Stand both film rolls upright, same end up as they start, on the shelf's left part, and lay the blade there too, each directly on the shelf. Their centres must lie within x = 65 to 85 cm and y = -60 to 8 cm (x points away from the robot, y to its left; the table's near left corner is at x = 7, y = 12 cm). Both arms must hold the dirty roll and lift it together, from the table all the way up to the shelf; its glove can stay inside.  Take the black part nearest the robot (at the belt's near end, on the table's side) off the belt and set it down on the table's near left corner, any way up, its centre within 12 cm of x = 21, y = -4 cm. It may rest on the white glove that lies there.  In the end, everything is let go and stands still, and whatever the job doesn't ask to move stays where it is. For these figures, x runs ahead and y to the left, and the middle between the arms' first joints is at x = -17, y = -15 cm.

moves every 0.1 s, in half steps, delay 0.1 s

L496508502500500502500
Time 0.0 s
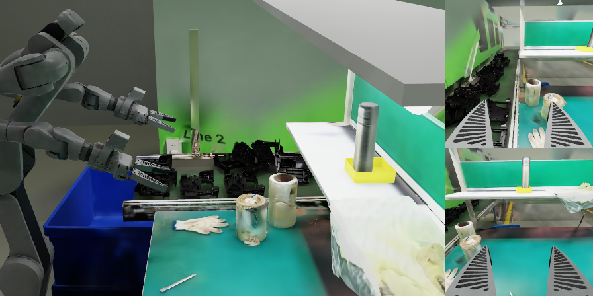C521 R458667619592538505505501400119e297613632 L451663751593536507506502400119e289609742

L490516505500502504500
L477536513501504510494
L467552516501506514494
L461562518499506518490
L459564518499506518494
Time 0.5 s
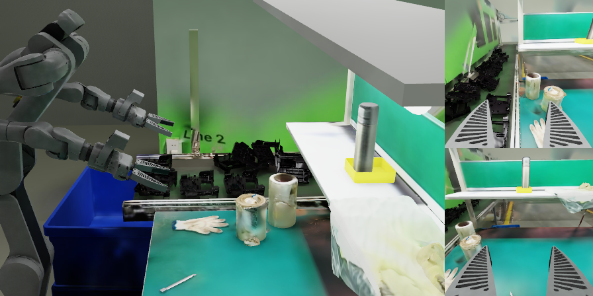C521 R458667619592538505505501400119e297613632 L447670753591542504503504400111e288607744

L459564518501508518491
L459564518501508518495
L459564518501506518490
L459564520499506518494
L459564520499508518490e504492536
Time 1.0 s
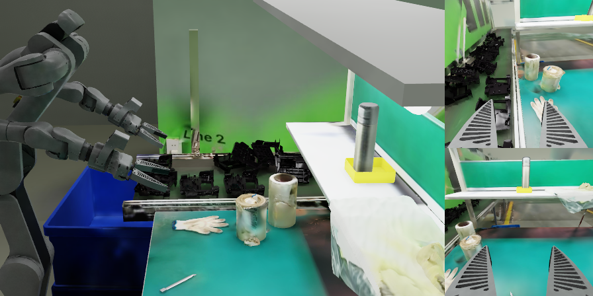C521 R458667619592538505505501400119e297613632 L438685758584555499496504400095e288604748

L461562520501508518494e506494538
L461562518501508518491
L461562518501506518495
L463562518501506518490
L463560518501508518494
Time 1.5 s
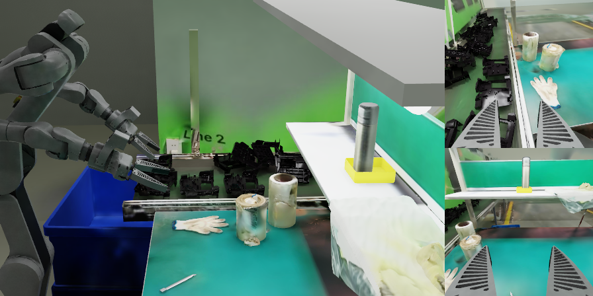C521 R458667619592538505505501400119e297613632 L428700763574567495489504401079e289603756

L461560520499508518490
L461560520499508518494
L463560520501506518491
L463560520501506516495
L463558522501508516490
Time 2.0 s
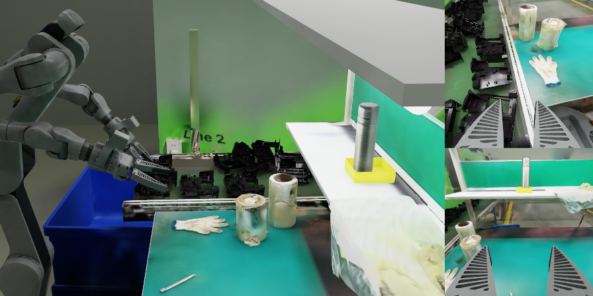C521 R458667619592538505505501400119e297613632 L418715768562578490482502402063e293604763

L467550522503508514493
L477536519503504510500
L481530513502504508495
L481528509500504508495
L483526509500502508500
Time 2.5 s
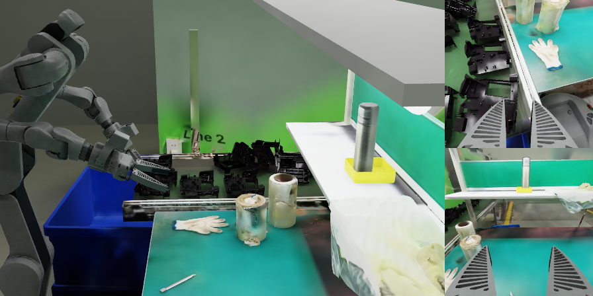C521 R458667619592538505505501400119e297613632 L412725771554583488478501403050e296606769

L487522509502502506500
L490516505502502506500
L492514504
L492512504
L492512504500502502500
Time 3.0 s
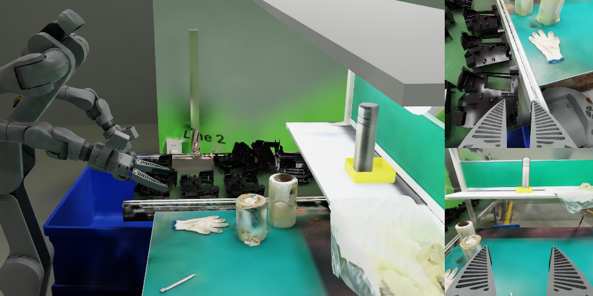C521 R458667619592538505505501400119e297613632 L409729773550586488477500403049e297607771

L494510502500502502500
L496510504500502504500
L498506502
L498504502
hold
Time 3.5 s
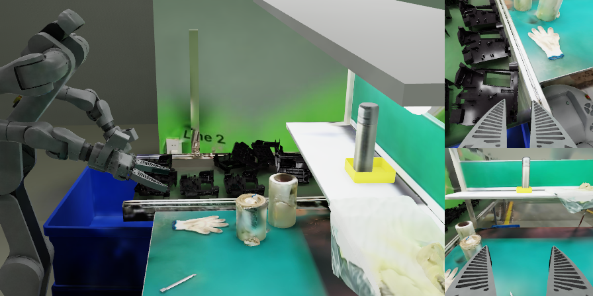C521 R458667619592538505505501400119e297613632 L408731773548587487475500403049e299607773

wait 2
L502508508502502500500
L503516516502504500500
L509528511
L516538503
L516538499
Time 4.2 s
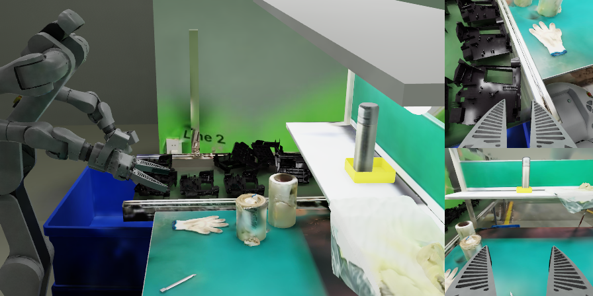C521 R458667619592538505505501400119e297613632 L408736775547587487474500403049e300609774

L516532501
L514524501
L512516501
L508508500500502498460
L506502500500502498460
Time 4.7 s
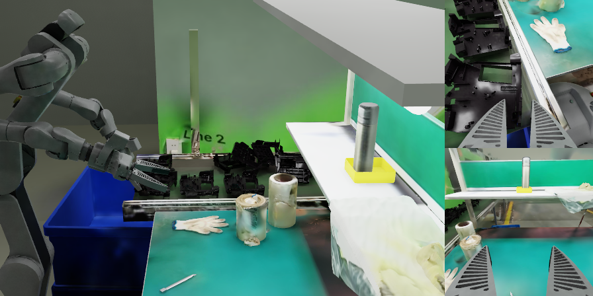C521 R458667619592538505505501400119e297613632 L410742775547587487474500403039e304614775

L504498498500500498471
L504498498500500498484
L504498498500500498484
L502498500500500500484
L500488498
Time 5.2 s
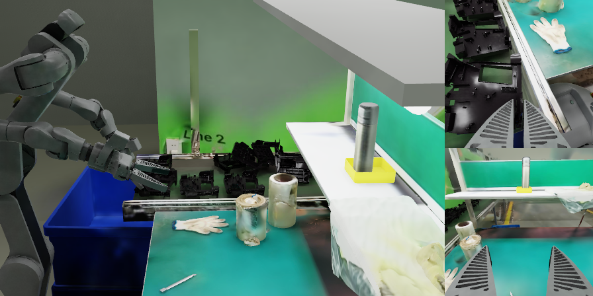C521 R458667619592538505505501400119e297613632 L410742775548587487474500404017e303614775

L500478496
L498458494
L497444488
L495428478
L496418470
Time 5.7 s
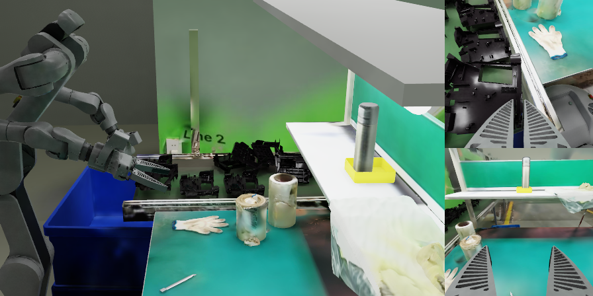C521 R458667619592538505505501400119e297613632 L411733774548587487474501404017e301610775

L496434472
L495454478
L495478488
L494494496
L496500500
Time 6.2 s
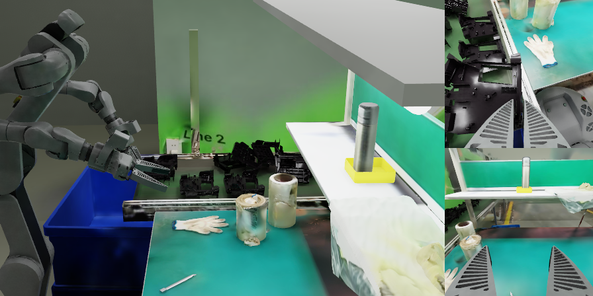C521 R458667619592538505505501400119e297613632 L412720769548587487473500404017e298605773

hold
hold
hold
hold
hold
hold
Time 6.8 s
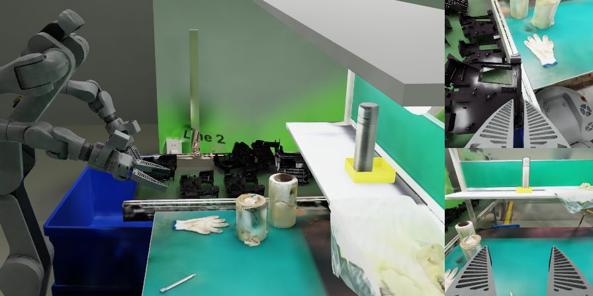C521 R458667619592538505505501400119e297613632 L411720769548587487474500403017e298605773

hold
L502498492
L507494484
L516490463
L525486447
L533490440500498498490
L537496438500496496490
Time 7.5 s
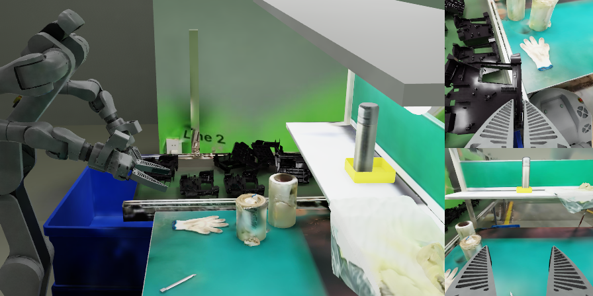C521 R458667619592538505505501400119e297613632 L414719761548587487474500403017e299608772

L539500440500494496490
L539500444502492496490
L541502446502492496490
L541502446500494496490
L543502446500494494490
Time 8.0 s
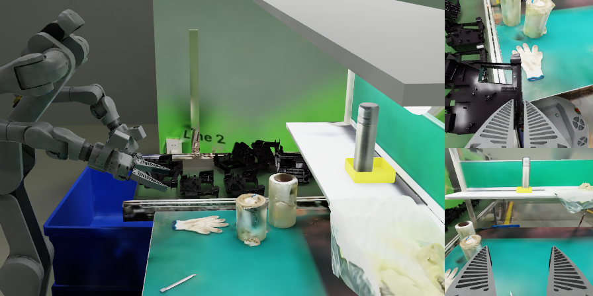C521 R458667619592538505505501400119e297613632 L422719745550586489480499402017e303622768

L543502444502492494490
L541502444502492496490
L541500444500492496490
L543502446500492496490
L541506446500492496490
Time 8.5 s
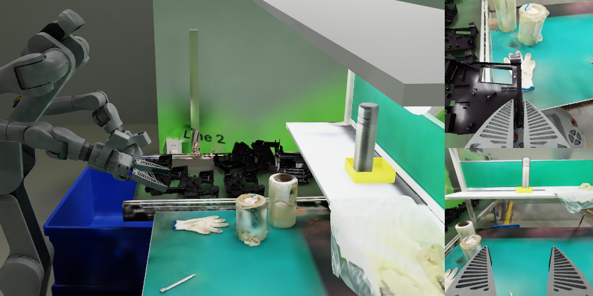C521 R458667619592538505505501400119e297613632 L430720730553585492485500401017e310635761

L541512448502494498490
L541516448502494498490
L541524450
L541530450e548540469
L540536456502498500490
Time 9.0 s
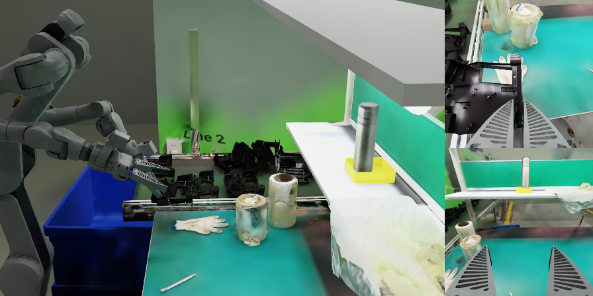C521 R458667619592538505505501400119e297613632 L439726715553584494489500401017e320647749

L540542456500500502490
L538548460500500504490
L536546466502502502490
L527528479
L523522487500500500490
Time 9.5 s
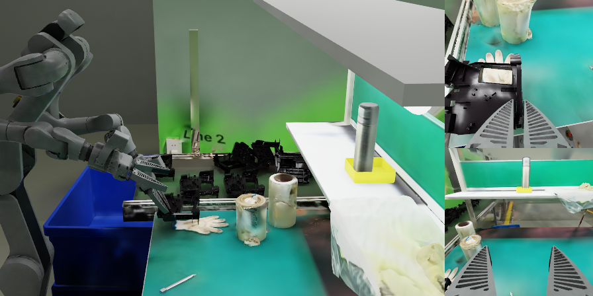C521 R458667619592538505505501400119e297613632 L445737705550586494489500401017e331654743

L519526487
L519524485502500500490
L515518487
L512514497e516506507
L510514501e511504511
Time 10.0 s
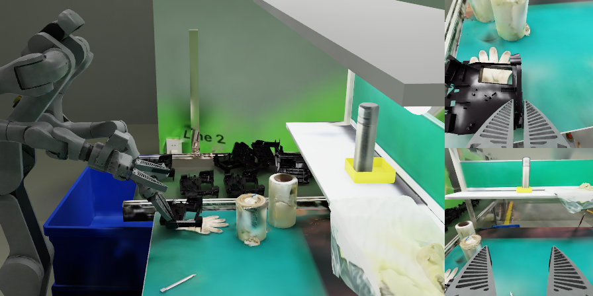C521 R458667619592538505505501400119e297613632 L448743702549587494489500401017e335656741

L508512498
L506510496
L504510496
L504506496
L504504494
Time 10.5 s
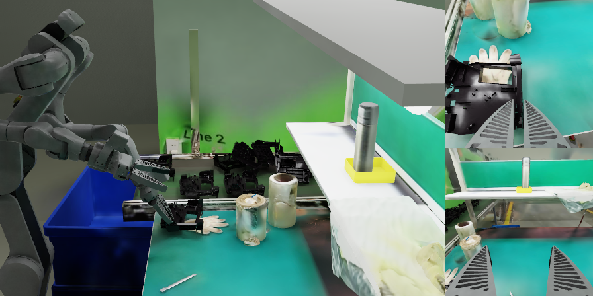C521 R458667619592538505505501400119e297613632 L449746702549587495489501401017e336657743

L506506494
L504506496
L504502496
L504498496
L504498496
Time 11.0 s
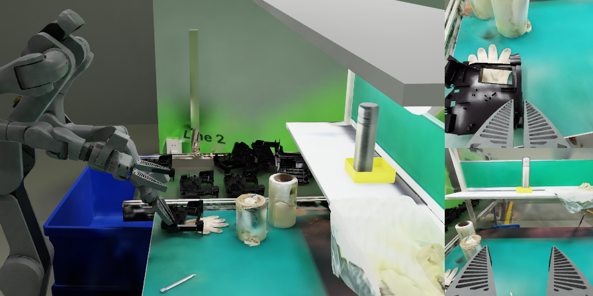C521 R458667619592538505505501400119e297613632 L449748702550587495489501401017e337657743

L504500496
hold
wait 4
L500500500500502502533
L500500502500502502533
L498500502500500502528
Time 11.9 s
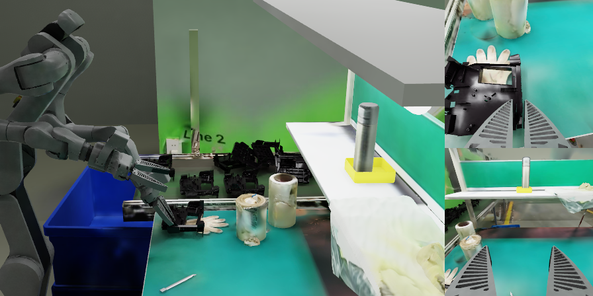C521 R458667619592538505505501400119e297613632 L450747701550587495488501401032e337657743

L498500502500500500505
L496500502
L498500502
hold
R510506509 L502482500
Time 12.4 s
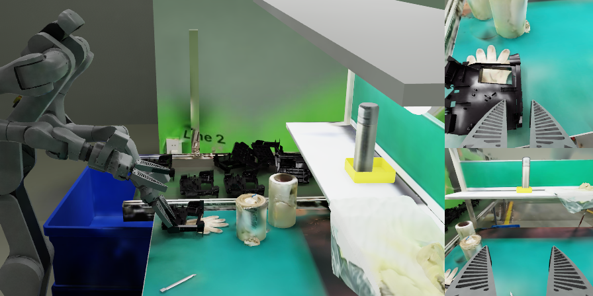C521 R458667619592538505505501400119e298614632 L449747701550587494488501401047e337657743

R519512519500498502500 L502466500
R531520528500496502494 L510446503
R538520534498494502494 L518436503498500498500
R534516530 L522442503
R538518532500494500496 L536454506498502494500
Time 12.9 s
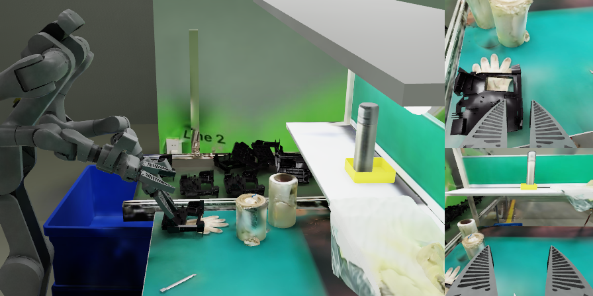C521 R463671625592540507508501400112e301622630 L452737702550586494488500401047e339658742

R542524536500494502500 L554458509499502490500
R533516528 L543470510500502492500
R536516530498496500496 L544474508500502492500
R544526538498494502495 L551472511498502492500
R552528545500494502493 L563468513499502490500
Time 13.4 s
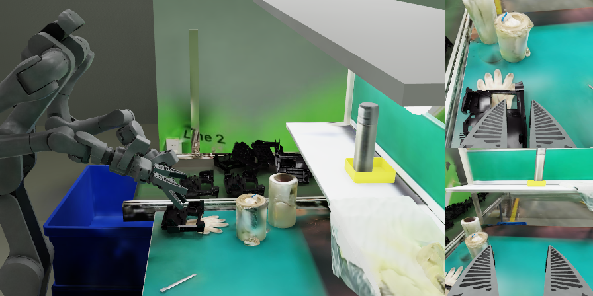C521 R470675632591541510511501401106e308632629 L461729703555583493487500401047e343659743

R554526543500494502500 L563466511499502488500
R554526543498494502493 L561468511499504488500
R554526543498492502495 L565468514499504488500e538502530
R554526545498492502493 L567468514499502488500
R554526547498492502500 L569470516499502488500
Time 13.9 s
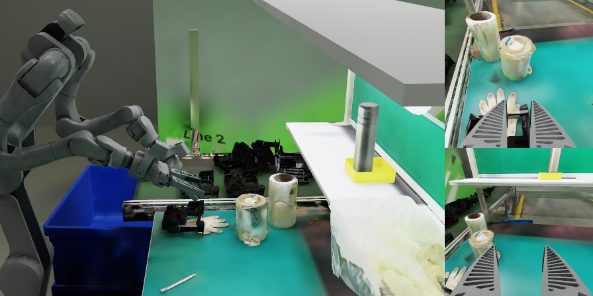C521 R482683643589544515517500401093e322645629 L475721706562578489484499401047e351660748

R554526547498494502494 L569472514499502488500
R554526543498494502500 L571474516499502488500
R554526543500494502493 L571476514499502486500
R554526545500494502495 L571478514499502486500
R552526547500494502493 L569482514499502486500
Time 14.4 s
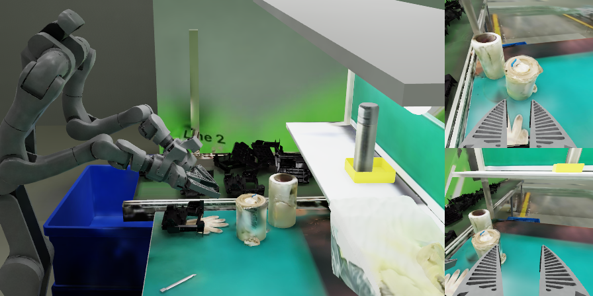C521 R495692656586546521523500403080e338655631 L493715710570570487482500402047e361660754

R552526545498492502500 L571484516499502488500e538492532
R554526545498492502493 L571490516499504488500e538490532
R554526547498492502500 L575492522499502486500
R553526549500494502493 L575496520499502486500
R553526549500494502500 L575498520501502486500
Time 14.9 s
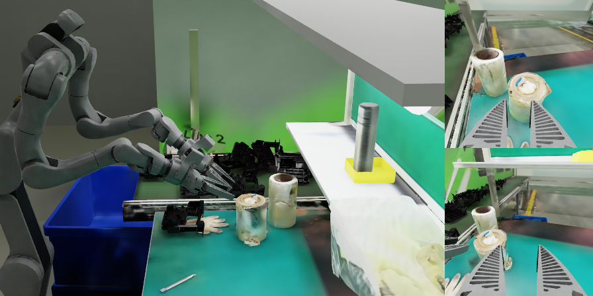C521 R507700667583549525529500404068e353659633 L510713712576563483480499402047e369659759

R553522549500494502493 L575496520501502486500
R554522547498492502500 L573496516499502486500
R553522549500492502493 L557496513499502488500
R550520545500494500500 L540498510500502492500
R534508534 L522498505
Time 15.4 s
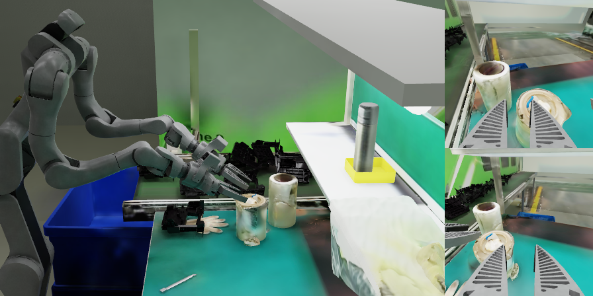C521 R519708678580552529534500406056e368661637 L525713716582554481478499402047e377657762

R529508528500496500500 L512498501
R527510525500496502500 L504498498
R525508525
R521504523500496500500
R517504519
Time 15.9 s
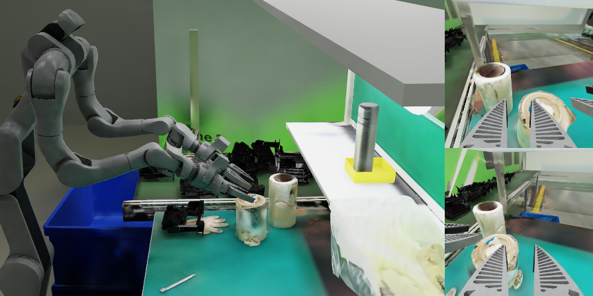C521 R525711683579553531537500407054e375660639 L527713717582554481478499402047e378657762

R513502517500496500494
R511502517502498500494
R509502515
R509502513500498500500
R509500511
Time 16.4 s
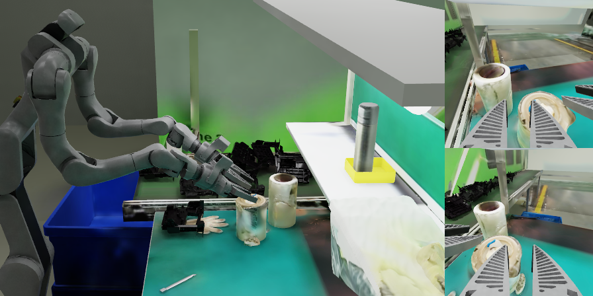C521 R528712686579553532538500408048e379660640 L527713716582554481478500402047e378657762

R509500511
R506502508
R504498506
R502498506
R502498504
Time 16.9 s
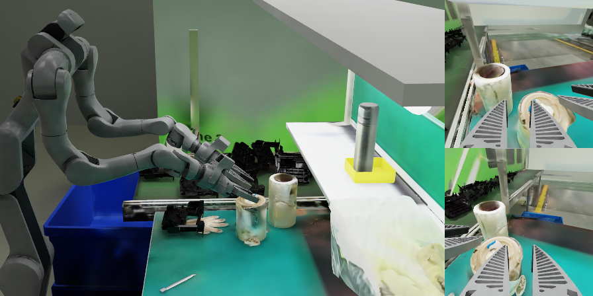C521 R529713687578553533539500408048e381659641 L527713716582554481478500403047e378657762

R502498504
R502496502
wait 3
R512506509 L514506501
R523512515502498500500 L526514499
R525516515 L528520498
R521518511 L524524495
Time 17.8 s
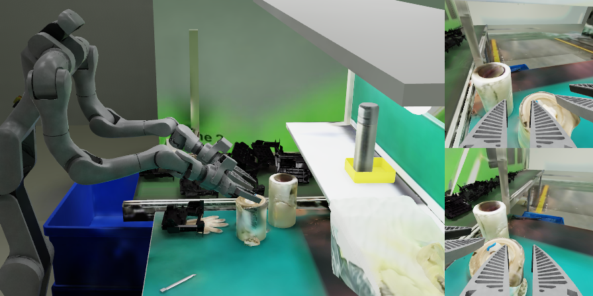C521 R532715689578553533539500408048e383659641 L530715716582554481478500403047e381656761

R514520507 L516522495
R510520503 L508518492
R504520498 L503512488
R502520496 L501508488
R502518494 L500508494
